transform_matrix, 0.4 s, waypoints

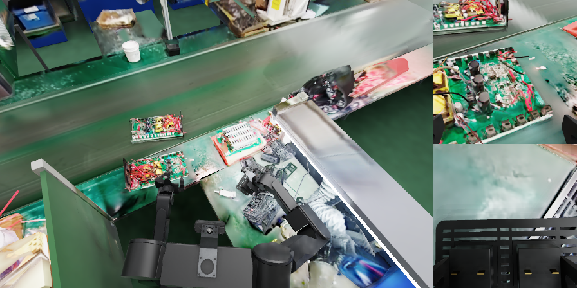R 469 -194 48, 37 35 -86, 82 -55 13, 88. L 448 221 96, 93 -2 -38, -1 -100 2, 99. Camera -86 -9 1227, 56 0 -83, 5 -100 3
right matrix: 0.430 0.824 0.369 0.469 0.756 -0.552 0.352 -0.194 0.494 0.128 -0.860 0.048; gripper: 0.088
left matrix: 0.378 -0.012 0.926 0.448 0.016 -1.000 -0.020 0.221 0.926 0.023 -0.378 0.096; gripper: 0.099

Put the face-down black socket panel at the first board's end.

right matrix: 0.389 0.830 0.400 0.484 0.752 -0.537 0.382 -0.134 0.532 0.152 -0.833 0.087; gripper: 0.074
left matrix: 0.378 -0.012 0.926 0.447 0.016 -1.000 -0.020 0.221 0.926 0.023 -0.378 0.094
